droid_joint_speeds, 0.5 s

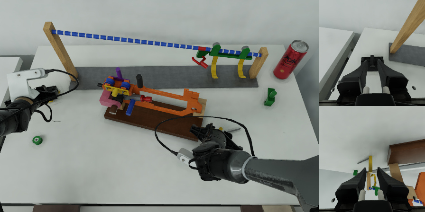R joints 53 98 -39 -63 47 -49, 280 -169 59, 62 -29 -73, 46 88 4, 26. L joints 13 101 -40 9 -20 -11, 414 395 75, 78 18 -60, 22 -98 0, 25. Camera -4 -7 705, 50 2 -87, 1 -100 -1

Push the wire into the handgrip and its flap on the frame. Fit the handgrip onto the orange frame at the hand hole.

[-0.05, 0.07, 0.00, -0.08, -0.03, 0.06, 0.70, 0.01, 0.10, -0.06, 0.04, 0.00, -0.03, 0.71]
